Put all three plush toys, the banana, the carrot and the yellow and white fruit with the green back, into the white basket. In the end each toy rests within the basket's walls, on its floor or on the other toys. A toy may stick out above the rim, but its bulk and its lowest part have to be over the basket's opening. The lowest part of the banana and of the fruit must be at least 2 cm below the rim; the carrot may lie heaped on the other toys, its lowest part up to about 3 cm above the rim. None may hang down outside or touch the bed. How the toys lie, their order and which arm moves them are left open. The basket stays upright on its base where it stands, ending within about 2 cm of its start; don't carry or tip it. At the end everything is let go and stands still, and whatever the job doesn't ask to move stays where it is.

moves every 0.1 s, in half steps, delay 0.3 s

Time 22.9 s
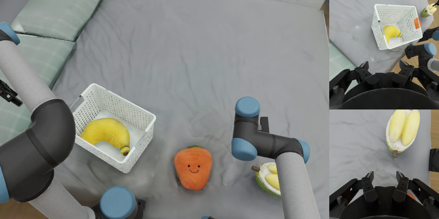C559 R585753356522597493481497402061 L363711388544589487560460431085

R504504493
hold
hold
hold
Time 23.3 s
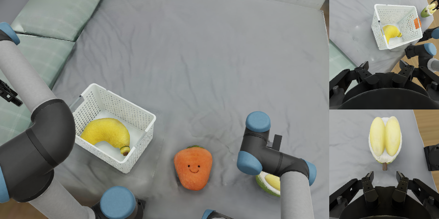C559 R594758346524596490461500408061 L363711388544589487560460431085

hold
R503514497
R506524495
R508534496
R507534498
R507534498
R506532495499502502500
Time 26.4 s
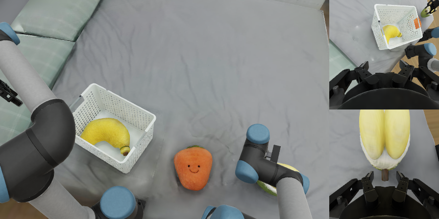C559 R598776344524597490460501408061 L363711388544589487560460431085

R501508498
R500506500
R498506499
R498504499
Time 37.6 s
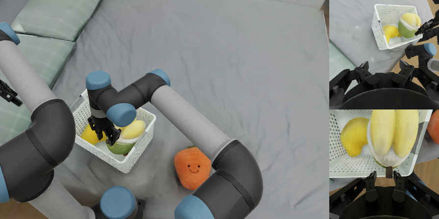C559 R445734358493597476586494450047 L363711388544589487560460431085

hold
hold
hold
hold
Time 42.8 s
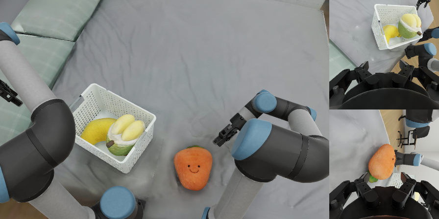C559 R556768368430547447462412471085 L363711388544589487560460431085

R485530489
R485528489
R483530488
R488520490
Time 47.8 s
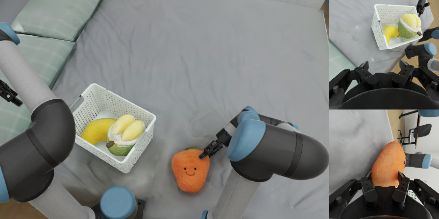C559 R542782357429547447462412473065 L363711388544589487560460431085

R501486503
R501496503
hold
hold
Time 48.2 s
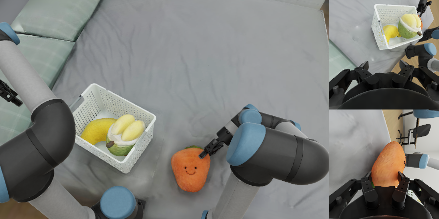C559 R542777357429547447462412473065 L363711388544589487560460431085

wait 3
R503472509502498494490
R511400524503492476490
R511304531508486454490
R506232514512484441490
R495226482516488444490
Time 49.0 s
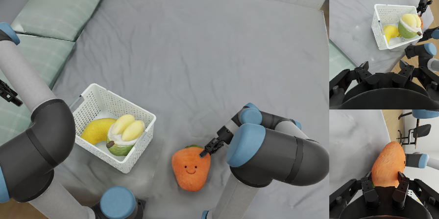C559 R543774358431549447460413472065 L363711388544589487560460431085

R494298467513494460490
R495402475509498480490
R498476493502500494490
hold
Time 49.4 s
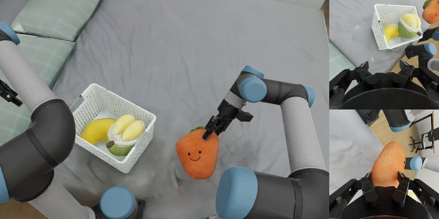C559 R543730359455572447437432462065 L363711388544589487560460431085

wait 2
R496498505
R488492524501500496490
R474480550505500491490
R455470576509500486490
R436462595510500482490
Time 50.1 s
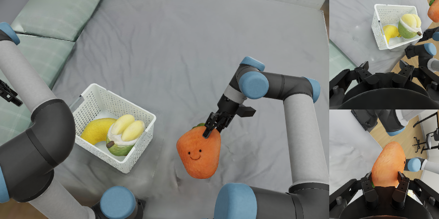C559 R543722358459575448433437460064 L363711388544589487560460431085

R413456609512502481490
R387452618514502481490
R362450618518504483490
R337452612517504485490
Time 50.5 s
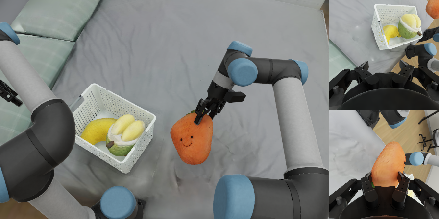C559 R534716372466581452428445457064 L363711388544589487560460431085

R316452597519506487490
R299456579520506490490
R289458557521506494490
R287464536520506496490
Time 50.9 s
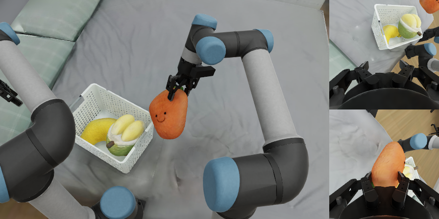C559 R508707392474589462422458454065 L363711388544589487560460431085

R295468513517506499490
R309476494514506502490
R330480482513506504490
R359486476511506506490
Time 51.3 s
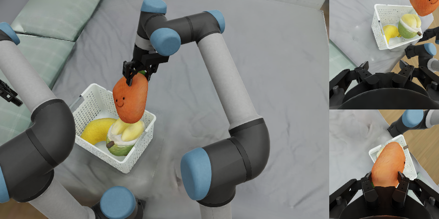C559 R471699402477594475418467452065 L363711388544589487560460431085

R396490478508504502490
R435498486
R471502493
R492504499
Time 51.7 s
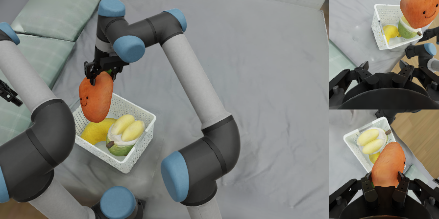C559 R441695399474595484417469453064 L363711388544589487560460431085

R500504500
hold
R500504500
hold
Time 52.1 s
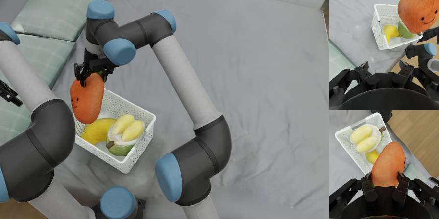C559 R436694397474595485417470453064 L363711388544589487560460431085

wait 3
R499508504
R495524509501500503490
R493548515
R493570517501500504490
R495584515502500507490
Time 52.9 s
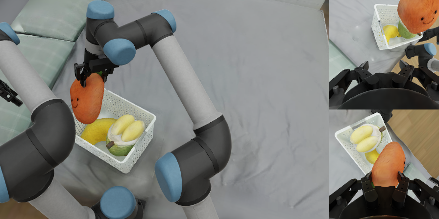C559 R435695398474595485417470453064 L363711388544589487560460431085

R497596510501500509490
R504602501502500507490
R508604494502500507490
R515598486502500507490
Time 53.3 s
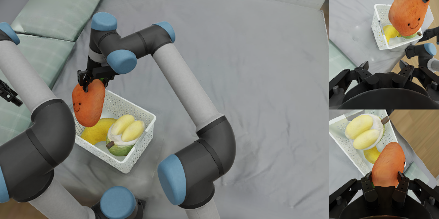C559 R434709400471595485418467453064 L363711388544589487560460431085

R516584482502500507490
R514564481
R511538487
R506512494
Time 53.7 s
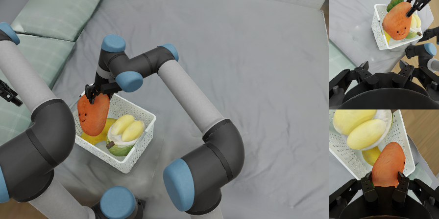C559 R435728399467593486420465452064 L363711388544589487560460431085

hold
R502494501
R502494501
R500496500
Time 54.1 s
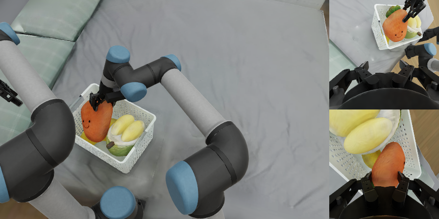C559 R437736397466593486420464452064 L363711388544589487560460431085

hold
hold
R500502500
R500506500
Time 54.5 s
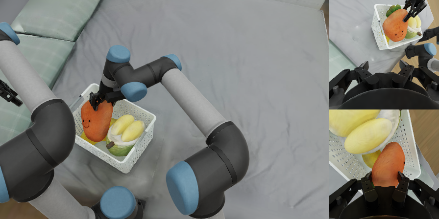C559 R437735397466593486420464452064 L363711388544589487560460431085

R500508500
R500510500
R500510500
R500510500
R500508500
R500510500
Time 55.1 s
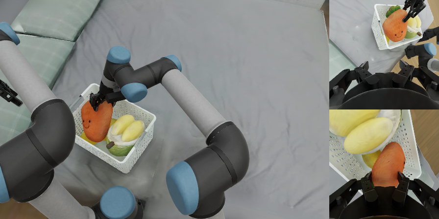C559 R437736397466593487420464452064 L363711388544589487560460431085

R500510500
R500510500
R500510500
R500512500
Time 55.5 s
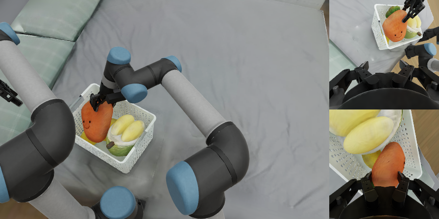C559 R437737397466593487420464452064 L363711388544589487560460431085

R500512500
R499512502
R499512502
R500514500
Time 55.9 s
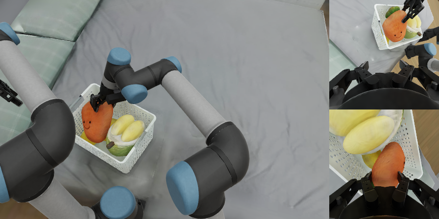C559 R437738397466593487420464452064 L363711388544589487560460431085

R500510500
R500510500
R499506502
R499506502
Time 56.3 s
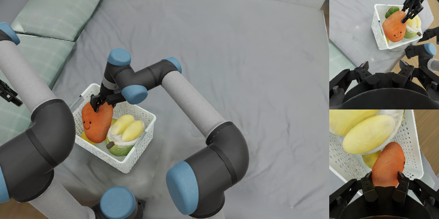C559 R437739397466593487420464452064 L363711388544589487560460431085

R499504502
hold
R500502500502500501521
R500502500502500501521
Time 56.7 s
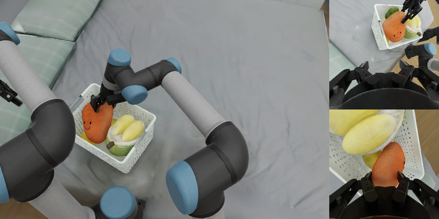C559 R437739397466593487420464452064 L363711388544589487560460431085

R500500500500500500521
R500498500500500500513
hold
hold
